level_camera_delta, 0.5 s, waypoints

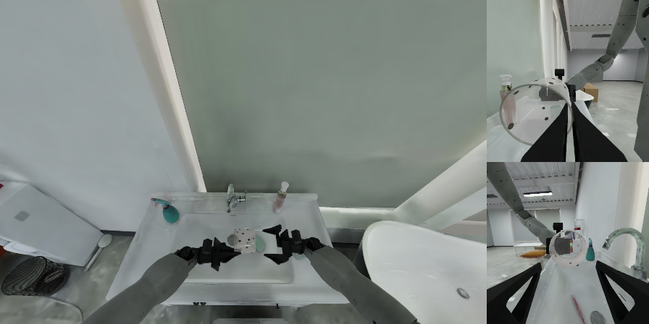R 99 696 236, -96 -27 0, 0 1 100, 89. L -15 680 194, 96 -27 0, 0 -1 -100, 6. Base. Camera 1039, 1 71 71, 100 -1 0

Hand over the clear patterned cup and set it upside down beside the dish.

R449483500500500501501 L500499500500500500494 B500500500
